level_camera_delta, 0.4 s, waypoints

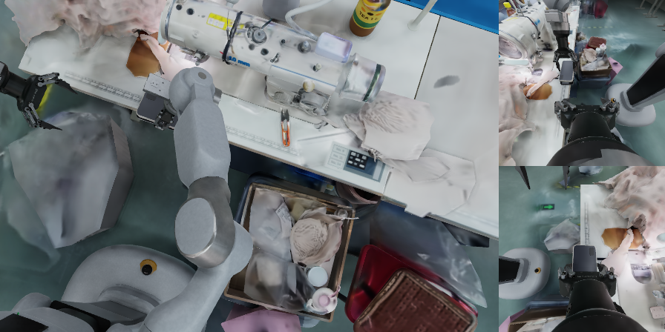R -235 1175 327, -39 91 13, 34 1 94, 77. L -446 1080 296, 56 80 -20, -34 0 -94, 96. Camera 1211, 0 99 15, 100 0 0

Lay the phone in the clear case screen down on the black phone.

R498512500500500500519 L500500500500500500501
